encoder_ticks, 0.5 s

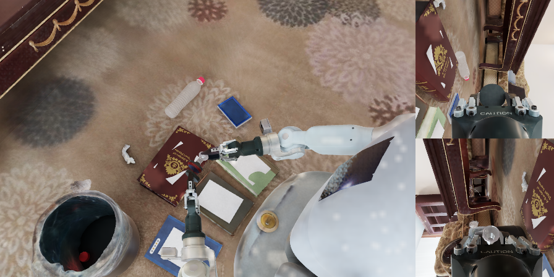R joints -69 67 6 70 95 -25 -37, 423 -68 201, 69 72 -6, -8 0 -100, 33. L joints 68 -66 -1 -74 -96 24 34, 408 21 206, 65 -76 -5, 8 0 100, 51. Camera 183 233 1100, 27 -36 -90, -80 -60 0
1263,2805,2119,2847,3123,1759,1626,33,2822,1301,2031,1210,955,2321,2432,51

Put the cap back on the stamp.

1263,2805,2119,2847,3123,1759,1626,20,2790,1289,2056,1230,948,2313,2416,41
